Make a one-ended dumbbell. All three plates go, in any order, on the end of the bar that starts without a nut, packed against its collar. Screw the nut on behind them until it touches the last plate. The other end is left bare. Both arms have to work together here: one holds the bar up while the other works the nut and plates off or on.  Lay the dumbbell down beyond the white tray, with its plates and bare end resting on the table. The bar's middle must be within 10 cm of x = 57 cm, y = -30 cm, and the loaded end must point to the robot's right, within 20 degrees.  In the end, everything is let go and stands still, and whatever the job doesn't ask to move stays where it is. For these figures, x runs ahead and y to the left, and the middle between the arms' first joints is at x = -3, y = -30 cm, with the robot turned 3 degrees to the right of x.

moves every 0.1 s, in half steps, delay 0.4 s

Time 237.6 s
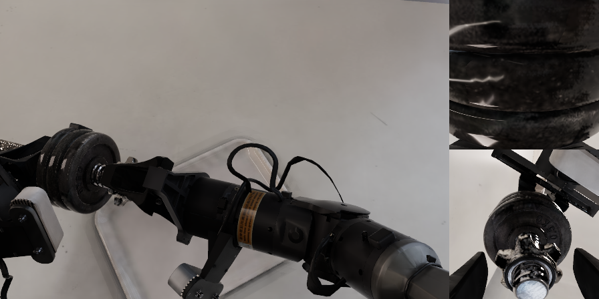C561 R473620305409524534465412469068 L448629321541533585509592461023

R499496510510500499500 L513436511522504481490
R499496510 L513436511524504481490
R499496510 L515436510522504481490
R499496510 L515434510524504481490
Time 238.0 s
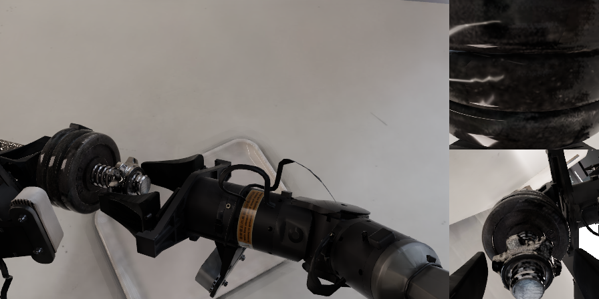C561 R473620305409525534458451424068 L448629321541533585509592461023

R499498510 L515436510524504481490
R499500506 L515436510524504481490
L515434510524504481490
L513434511524504481490
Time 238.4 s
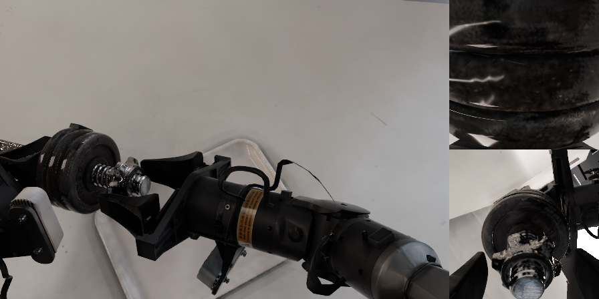C561 R472620305409524534458452423068 L448629321541533585509592461023

L513436511524504481490
L515436510524504481490
L515434510524504481490
L515434510524504481490
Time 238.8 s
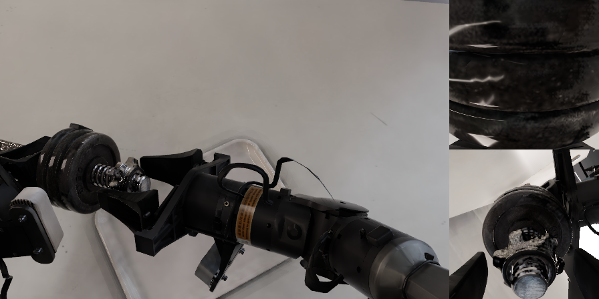C561 R472620306409524535457451424068 L448629321541533585509592461023

R500498500458510517469 L515436510524504481490
R500498500413520534469 L515436510524504481490
R500500500382528546483 L513434511524504481490
R498500500373530551492 L513434511524504481490
R498500498371530551492 L513436511524504481490
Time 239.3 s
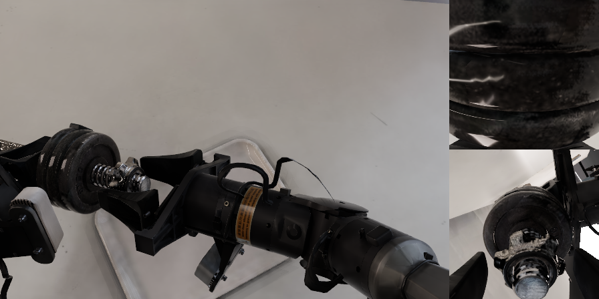C561 R472620306409524535458447427054 L448629321541533585509592461023

R498500498369530551492 L515436510524504481490
R498500498369530551490 L515434510524504481490
R498500498369530551490 L515436510524504481490
R498500498369530551490 L515436510522504481490
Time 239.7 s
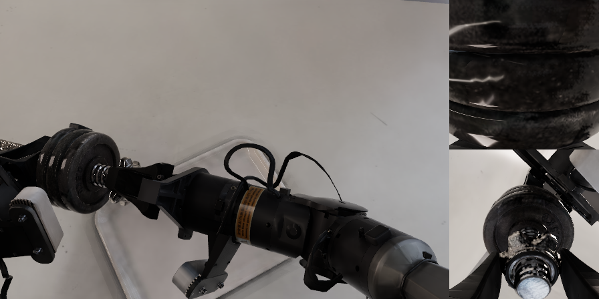C561 R472620307409523536471405488045 L448629321541533585509592461023

R500500498369530551490 L515436510524504481490
R500500498369530551490 L515436510522504481490
R500500496367530551490 L517434510524504481490
R500498496367530553490 L517436508522504481490
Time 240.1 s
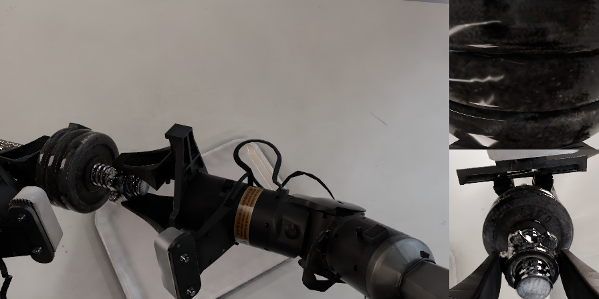C561 R472620307410523536503420560045 L448629321540533585509592461023

R500498496367530553490 L515436508522504481490
R500498498367530553490 L515436510522504481490
R500500498369530551490 L515436510522504481490
R500500498369530551490 L515436508522504481490
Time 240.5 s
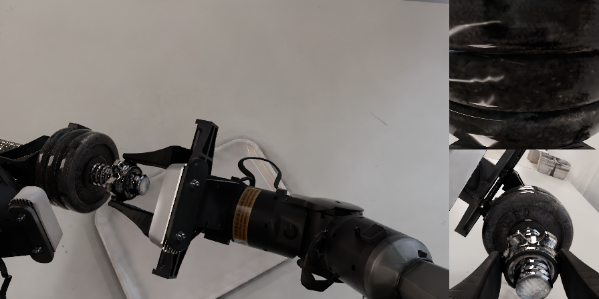C561 R472621307410523536534486593045 L448629321540533585508592461023

R500500498369532551490 L515436508522504481490
R500500498369532551490 L515436510522504481490
R502500500369532551490 L515436510522504481490
R502500500456510517524 L515436510524504483490
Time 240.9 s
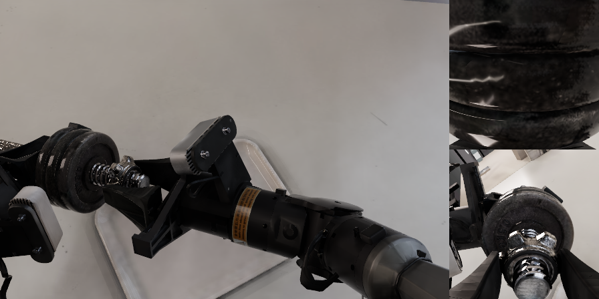C561 R472621307410523536543562566045 L448629321540533585509592461023

R502500500542490481524 L515436510524504483490
R502500498606476458515 L515436508524504483490
R502500498629470447500 L515436508524504483490
R502502498637468444500 L515436510524504481490
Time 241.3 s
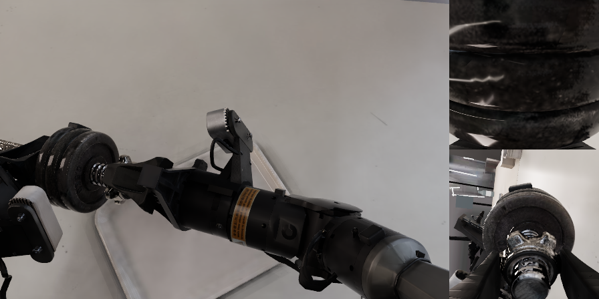C561 R471620306410523536527596505053 L448629321540533585509591461023

R502502498639468444500 L515436510522504481490
R502504498639468444500 L515436510524504481490
R502504496638468442500 L515436510522504481490
R502506496636468442500 L515436508524504481490
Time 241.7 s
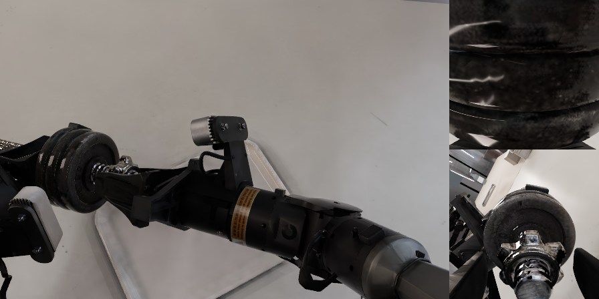C561 R471620307410522537542566562068 L448629321540533585509592461023

R502506498636468442500 L515436508522504481490
R502506498636468442500 L515436510524504481490
R502506498636468442500 L515436510522504481490
R502506500636468442500 L515436510524504481490
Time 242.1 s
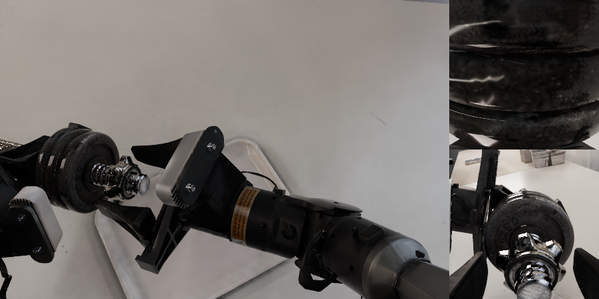C561 R471620307409521537535491593068 L448629321540533585509592461023

R504506500636468442500 L515436510522504481490
R504506500636468442500 L515436508524504481490
R504506502636470442500 L515436510522504481490
R504504502636470442500 L515436510524504481490
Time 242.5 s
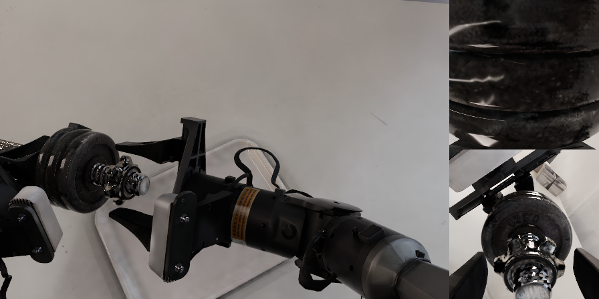C561 R471619307409521536506422562068 L448629321540533585509592461023

R504502502637470444500 L515436508522504481490
R502502502548490478468 L515436510524504481490
R502500502461510512468 L515436510522504481490
R502500502398524538483 L515434510524504481490
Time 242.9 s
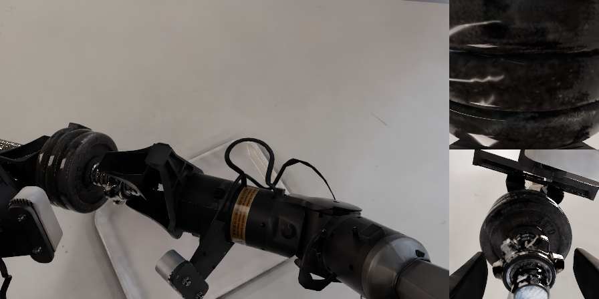C561 R471620306409523535472404490068 L448629321540533585509592461023

R500498502377530548492 L515438508522504481490
R502500502371530549492 L515436508522504481490
R502500502369530549492 L515436510522504481490
R502500502369532551490 L515438510522504483490
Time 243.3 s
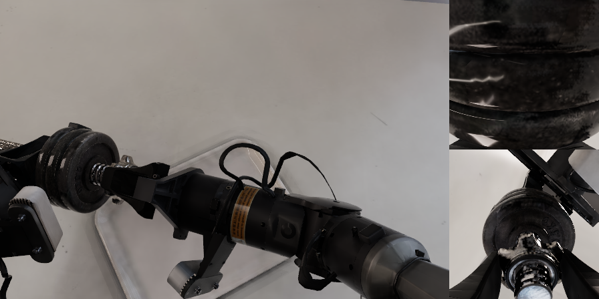C561 R471620306409523535471405488046 L448629321540533585509592461023

R502502500369532551490 L515436508522504483490
R502502500369530551490 L515436508522504481490
R502504500367532551490 L515438510522504481490
R502504500365532552490 L515436510522504481490
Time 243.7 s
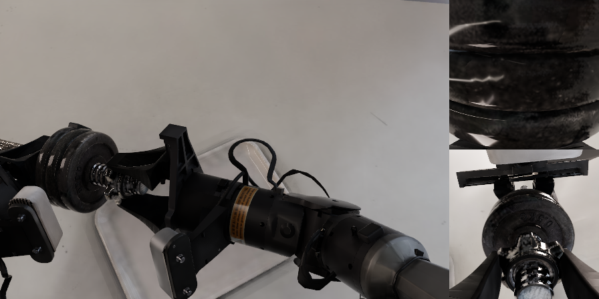C561 R471620307409523535503419559046 L448629321541533585509592461023

R502504498365530552490 L515436510522504481490
R502504498367530551490 L515436510522504481490
R500504498367530551490 L515436510524504481490
R500504496367530551490 L513436511524502481490
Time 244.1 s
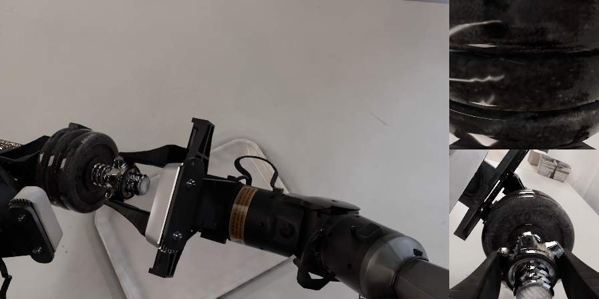C561 R471620307410522536534485593046 L448629321541533585509592461023

R500502498367530551490 L513434511524502481490
R502502498369530549490 L515436510524504481490
R500502498369530549490 L513436511522504481490
R500502496413520532524 L513436511522504481490
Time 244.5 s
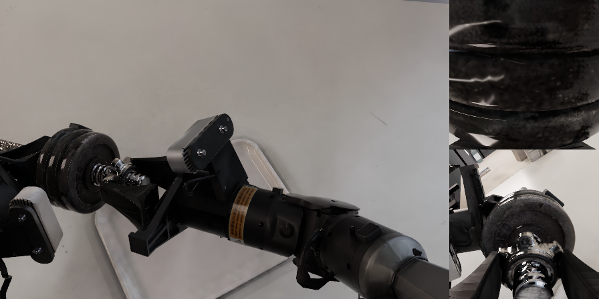C561 R471620307410523537543562566046 L448629321541533585509592461023

R500500496457510515524 L515436510522504481490
R500500496488502503515 L513436511522504481490
L513436511522504483490
L513436511522502481490
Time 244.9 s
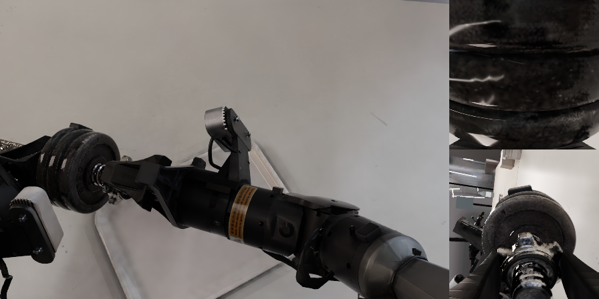C561 R471621307410524536525597499053 L448629321541533585509592461023

L513436511522502481490
L513436511522502483490
L513436511522502483490
L513438511522504483490
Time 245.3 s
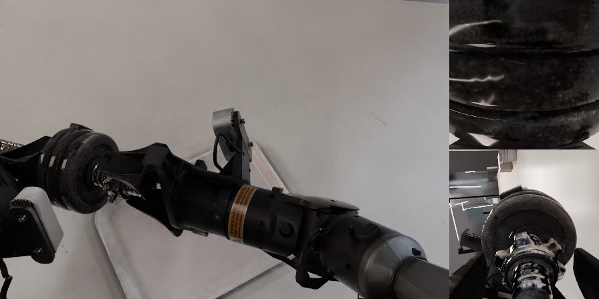C561 R471621307410524536523597493068 L448629320541533585509592461023

L513438511522504483490
L513438509522504483490
L515438508522504483490
L515438508522504483490
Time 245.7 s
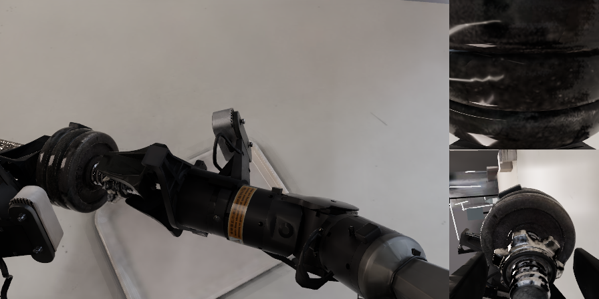C561 R471621307410524536523597493068 L448629321541532585509592461023

L515438508522504483490
L513438511522504483490
L513438511522504483490
L513438511522504483490
L515438508522504483490
L515438508522504483490
L515438508522504483490
R500500500544490483500 L513438511522504483490
R500500502587480466500 L513438511522504483490
R500500500620472454500 L513438509522504483490
R500498500629470451500 L515438508522504483490
R500500500631470449500 L515438508522504483490
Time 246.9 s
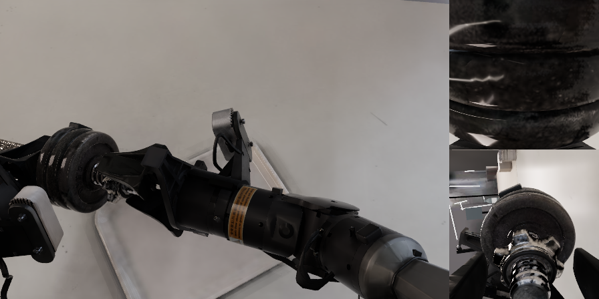C561 R471621307410524536526597499068 L448629321541532585509592461023

R500500500631468449500 L513438511522504483490
R500500502631468449500 L513438511522504483490
R500500502633468449500 L513438511522504483490
R500498504633470449500 L515438508522504483490
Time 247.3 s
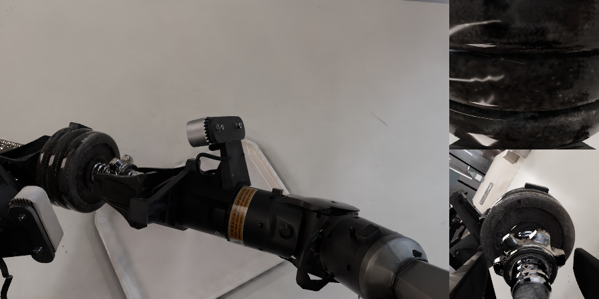C561 R471621307410523537543563564068 L448629321541532585509592461023

R500498504633470449500 L515438508522504483490
R503498506631470449500 L515438508522504483490
R503496506631470449500 L513438511522504483490
R501496506631470451500 L513438511522504483490
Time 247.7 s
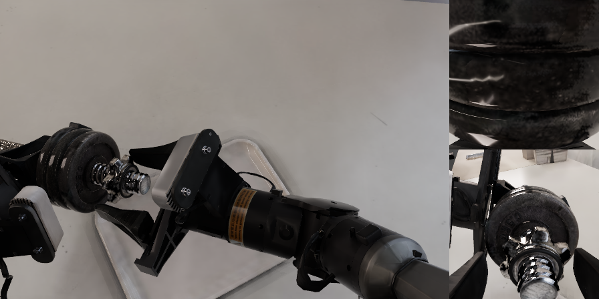C561 R471621306409523535534488593068 L448629321541532585509592461023

R501494506631470451500 L513438511522504483490
R501494506631470451500 L515438508522504483490
R501494508631470451500 L515438508522504483490
R501492508631470451500 L513438511522504483490
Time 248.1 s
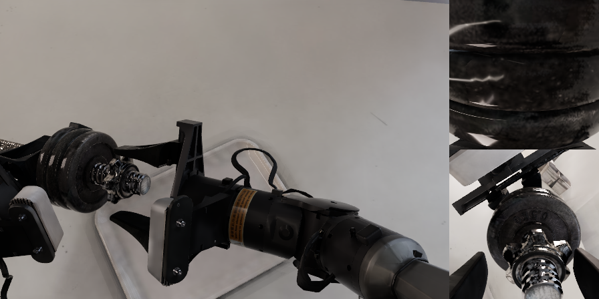C561 R471621306409524535502421561068 L448629321541532585509592461023

R501492510629470451500 L513438511522504483490
R501490510630470453500 L513438511522504483490
R501490510630470453500 L515438508522504483490
R499490508545492487468 L515438508522504483490
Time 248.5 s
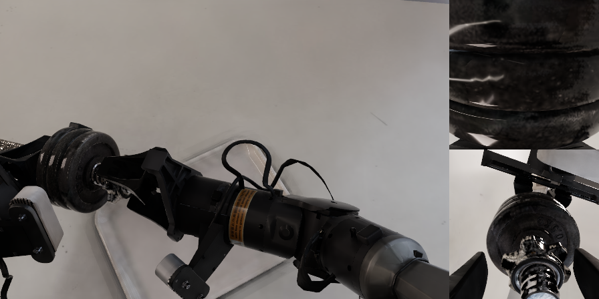C561 R471621306409525534470406487068 L448629321541532585509592461023

R499490508458514521468 L515438510522504483490
R499488508396528544483 L513438511522504483490
R499490510371534553492 L513438511522504483490
R499490510365536556492 L513438511522504483490
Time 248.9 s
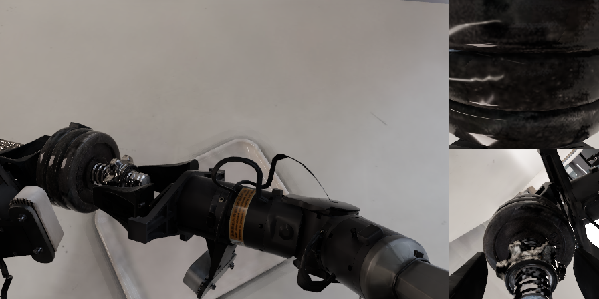C561 R471621306409526534458443429054 L448629321541532585509592461023

R499492510363536556492 L513438511522504483490
R501494512363536556490 L515438508522504483490
R501496512361536556490 L515438508522504483490
R501500512361536556490 L513438511522504483490
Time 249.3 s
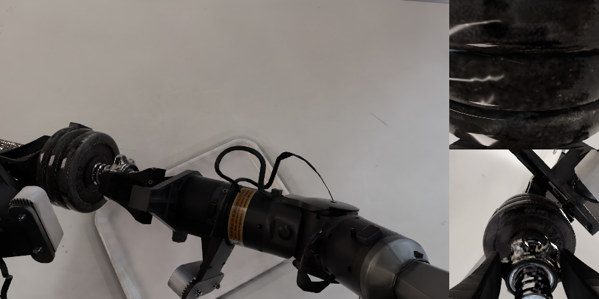C561 R470621306409525534469406484045 L448629321541532585509592461023

R501502512361536556490 L513438511522502481490
R501504510359536556490 L513438511522502481490
R501504510357536556490 L513436511522502481490
R501506510357536556490 L511436511522502481490
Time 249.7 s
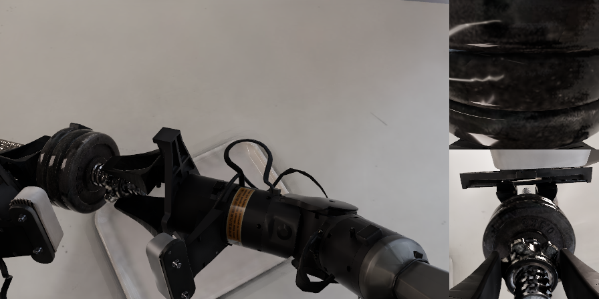C561 R470620306409523535500417556045 L448629321541533585508592461023

R501508508357536556490 L511436511524502481490
R501508506357534556490 L511434511524502481490
R498508504357534556490 L512434513524502481490
R498506502357534556490 L512432513524502481490
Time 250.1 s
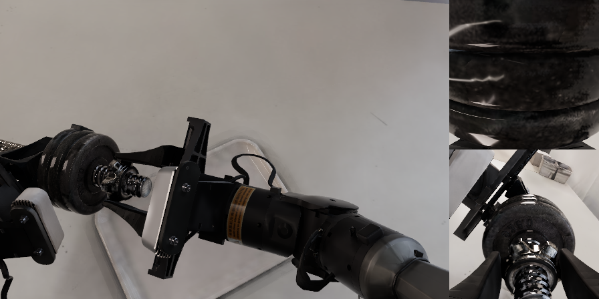C561 R470619307410523536532481593045 L449629320541533585508592461023

R496506502359532556490 L512432513524502481490
R494504501359532556490 L510432513524502481490
R494502499359532556490 L510432513524502481490
R494502497448512522525 L510434513524502481490
